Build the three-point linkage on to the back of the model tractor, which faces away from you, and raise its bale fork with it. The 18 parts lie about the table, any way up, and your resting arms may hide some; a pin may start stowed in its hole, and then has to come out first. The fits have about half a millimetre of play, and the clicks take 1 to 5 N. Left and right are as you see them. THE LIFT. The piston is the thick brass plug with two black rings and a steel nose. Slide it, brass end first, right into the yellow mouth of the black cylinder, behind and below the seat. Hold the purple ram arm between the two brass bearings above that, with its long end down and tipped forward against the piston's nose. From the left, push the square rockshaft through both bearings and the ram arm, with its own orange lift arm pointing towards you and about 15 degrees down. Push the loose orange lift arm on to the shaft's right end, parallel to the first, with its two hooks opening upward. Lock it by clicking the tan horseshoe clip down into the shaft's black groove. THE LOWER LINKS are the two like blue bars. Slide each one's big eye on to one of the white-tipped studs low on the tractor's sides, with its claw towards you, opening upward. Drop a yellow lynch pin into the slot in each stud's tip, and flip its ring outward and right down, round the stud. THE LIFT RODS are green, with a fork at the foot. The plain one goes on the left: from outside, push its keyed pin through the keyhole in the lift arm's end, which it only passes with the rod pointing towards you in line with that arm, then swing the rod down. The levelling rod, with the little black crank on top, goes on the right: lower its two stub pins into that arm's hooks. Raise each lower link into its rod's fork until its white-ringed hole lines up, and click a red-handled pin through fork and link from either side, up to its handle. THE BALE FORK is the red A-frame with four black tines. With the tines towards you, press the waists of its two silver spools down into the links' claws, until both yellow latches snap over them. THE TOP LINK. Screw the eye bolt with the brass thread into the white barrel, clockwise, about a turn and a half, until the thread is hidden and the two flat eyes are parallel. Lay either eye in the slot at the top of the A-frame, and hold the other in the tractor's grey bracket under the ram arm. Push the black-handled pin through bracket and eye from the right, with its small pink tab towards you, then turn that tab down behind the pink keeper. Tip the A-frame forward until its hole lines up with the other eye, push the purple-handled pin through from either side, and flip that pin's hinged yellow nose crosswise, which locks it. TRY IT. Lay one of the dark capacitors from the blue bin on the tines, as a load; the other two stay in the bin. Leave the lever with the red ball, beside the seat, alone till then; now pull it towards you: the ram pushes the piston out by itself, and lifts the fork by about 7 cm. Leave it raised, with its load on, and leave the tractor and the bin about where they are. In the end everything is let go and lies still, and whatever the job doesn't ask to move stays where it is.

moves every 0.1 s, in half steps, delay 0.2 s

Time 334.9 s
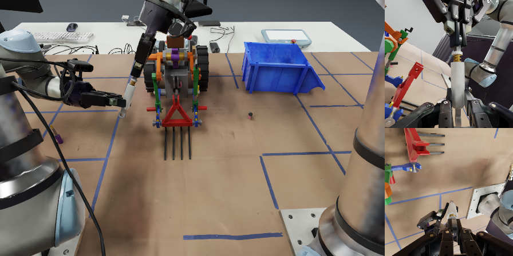C544 R462578372461582459504457410009 L456595365596498472475446419021

R498504498414678411491
R496506496413682409491
R496508496411686407491
R496508496409690405491
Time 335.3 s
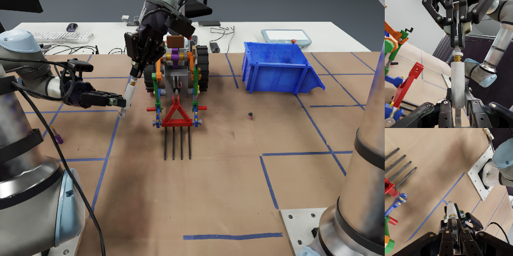C544 R462579372461582459444443440009 L456595365596498473476446419021

R496508494407694403491
R496508494405696401491
R496506494403700399491
R496506494401704399491
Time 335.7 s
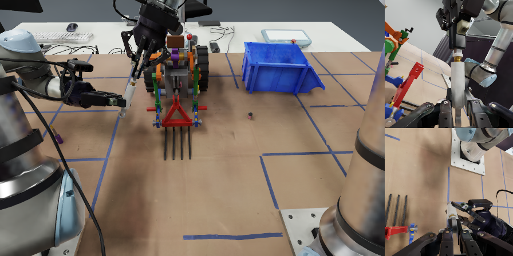C544 R462579372461582459410456499009 L456595365596498473476446419021

R496506496399708397491
R496506496397712395491
R496506496395716392491
R496506498394718390491
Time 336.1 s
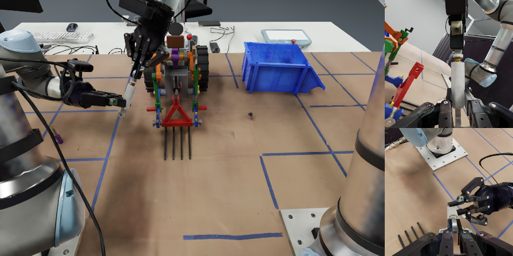C544 R462579372461583459420491559009 L456595365596498472476446419021

R496506498394722390491
R496506498392724388491
R496506498390728386491
R496506498405694403491
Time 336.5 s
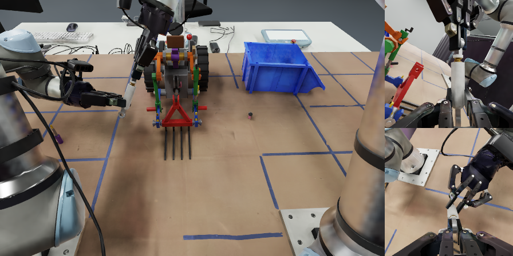C544 R461579371461582459469530590009 L456595365596498472476446419021

R496506498422660420491
R498506498437626437491
R498504498454592454491
R500500500500500500491
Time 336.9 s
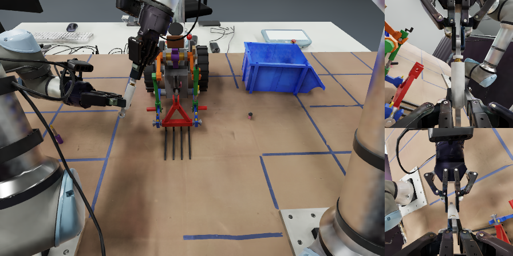C544 R461580371461582459533554577009 L456595365596498472476446419021

R500500500500500500491
R500500500506486506491
R500500502504492504491
hold
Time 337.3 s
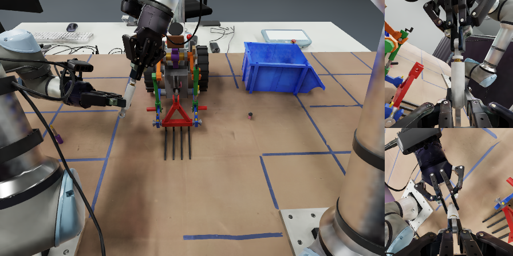C544 R461580371461582459555557562009 L456595365596498472476446419021

hold
hold
hold
hold
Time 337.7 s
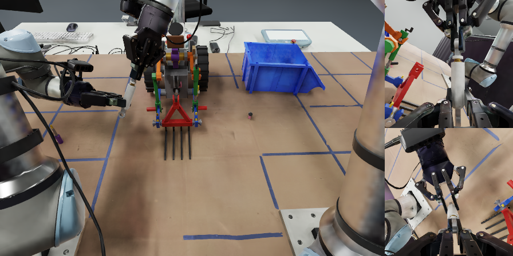C544 R461580371461582459553556564009 L456595365596498473476446419021

R500500502483536483491
R500500500464574464491
R500500500447610445491
R500502500435634435491
R498502500430646428491
R498502500428652426491
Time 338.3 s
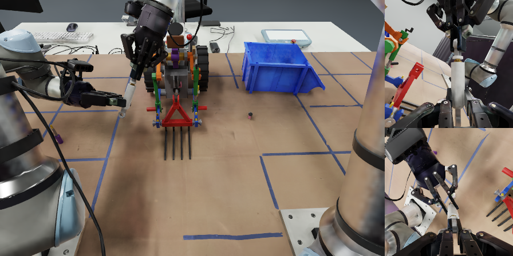C544 R461580371461583459573555541009 L456595365596498473476446419021

R498502500426654424491
R498504500424658422491
R498502500422662420491
R500502500420666420491
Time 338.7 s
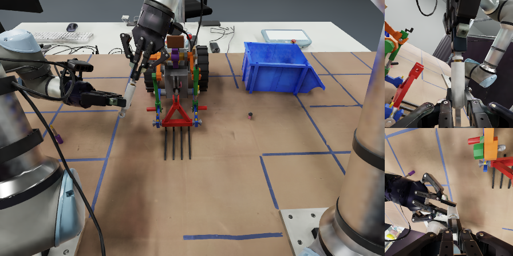C544 R461580371461583459592533478009 L456595365596497473476446419021

R500502500418670418491
R500502498418674416491
R500502498416676414491
R500502498414680411491
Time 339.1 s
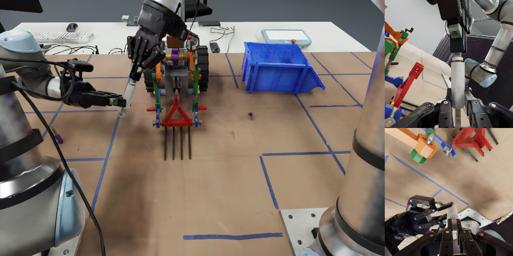C544 R461580371461583459566494425009 L456595365596498473476446419021

R500502498430648428491
R500502500445614445491
R500500500462580462491
R498500500477548477491
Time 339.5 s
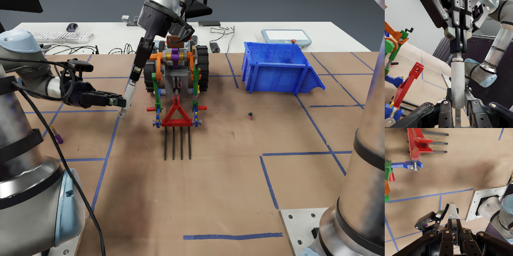C544 R461581371461583459509460409009 L456595365596498473476446419021

R498500500481538481491
R498500500481538481491
R498500500485530485491
R498500500489522489491
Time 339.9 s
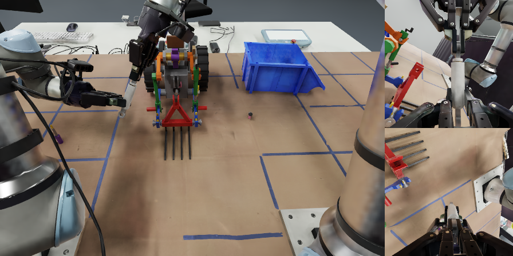C544 R461581371461583459478449417009 L456595365596498473476446419021

R498500500494512494491
R498500500496506498491
hold
R498500500504490506491
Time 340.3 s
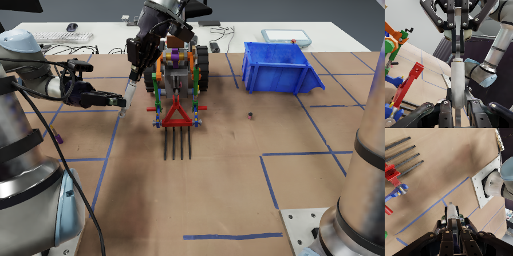C544 R461581371461583459467446422009 L456595365596498473476446419021

R498498500509478511491
R498498500509478511491
R500500500508482508491
R500500500506490506491
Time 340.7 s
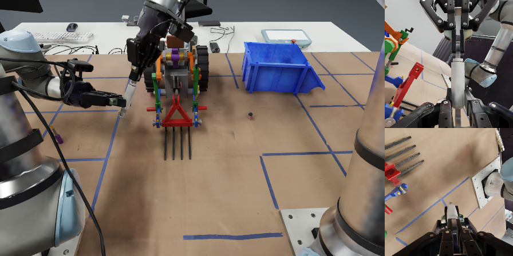C544 R461581371461583459470447421009 L456595365596498473476446419021

R500500500504494504491
hold
hold
hold
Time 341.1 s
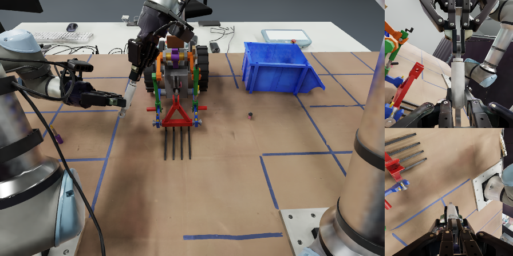C544 R461581371461583459476448418009 L456595365596498473476446419021

hold
hold
R500498502498500500516
R500498502498502500516
